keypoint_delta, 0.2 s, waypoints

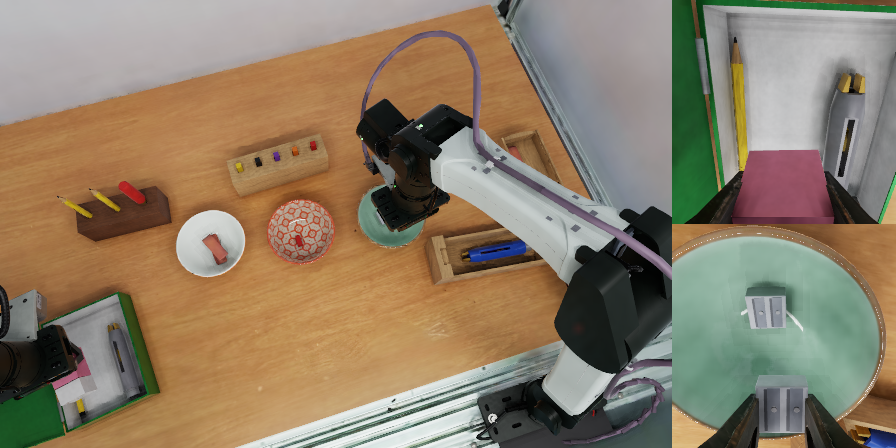R 114 680 231, 3 100 -4, 88 -1 47, 23. L -403 673 3, -1 100 5, 89 -2 45, 36. Camera 759, 0 95 31, 100 0 0

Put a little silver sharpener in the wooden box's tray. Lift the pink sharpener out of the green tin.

R572435512504500514486500501 L552469499518472569545497573
